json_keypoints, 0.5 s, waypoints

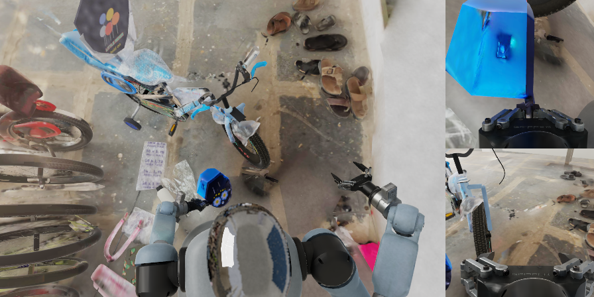R 300 -456 558, 76 30 -57, 37 -93 0, 104. L 275 104 92, 18 -70 -69, -59 -64 49, 8. Camera 51 30 1659, 32 -1 -95, -9 -100 -2
{"right": {"points": [208.3, -492.8, 626.8, 277.1, -398.9, 558.5, 322.6, -513.8, 558.3]}, "left": {"points": [253.5, 187.6, 175.6, 267.1, 95.0, 99.3, 283.3, 112.7, 85.7]}}

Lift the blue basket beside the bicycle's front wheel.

{"right": {"points": [208.0, -492.6, 626.4, 276.6, -398.6, 557.9, 322.3, -513.4, 557.5]}, "left": {"points": [267.5, 174.0, 253.4, 284.0, 92.6, 166.2, 299.7, 103.9, 160.9]}}
